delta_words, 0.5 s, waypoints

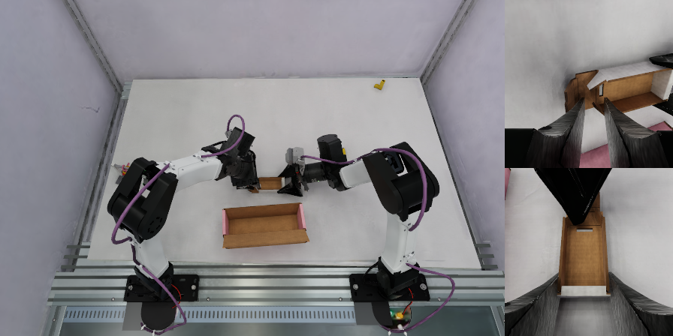R 52 928 475, -95 31 0, 0 0 100, 45. L -28 923 473, 35 88 33, 93 -38 1, 19. Camera 946, -3 87 50, 100 4 0

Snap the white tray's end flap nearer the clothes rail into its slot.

R right 1 up 1 away 3 tipaway 0 close 7 L right 9 up 8 away 9 tipaway 2 tipright 2 open 1
